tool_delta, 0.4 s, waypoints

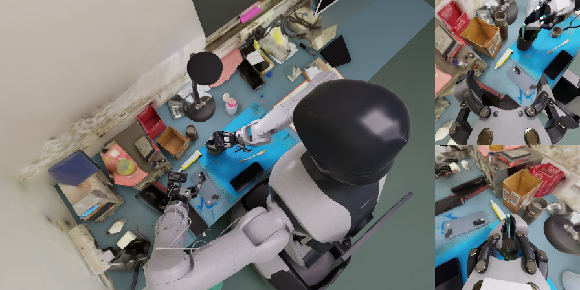R -48 1148 320, -92 38 -10, -14 -8 99, 7. L -136 1089 153, 9 62 78, 99 0 -12, 120. Camera 1296, -1 96 27, 100 1 0

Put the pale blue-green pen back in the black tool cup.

R488499506500500500493 L500500500500500500501
